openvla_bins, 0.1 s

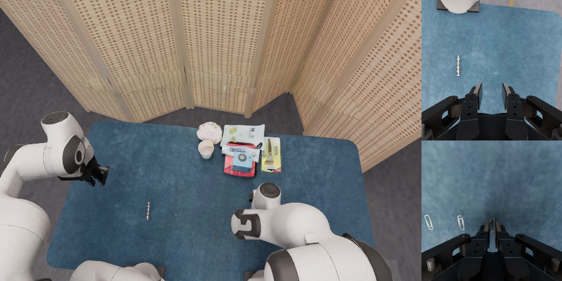R 198 378 1103, 0 65 76, 100 4 -3, 7. L -424 154 943, 2 67 74, -100 3 0, 29. Camera 1185, 0 -45 -90

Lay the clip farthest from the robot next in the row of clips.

128 128 126 128 128 128 80 128 128 128 128 128 128 87
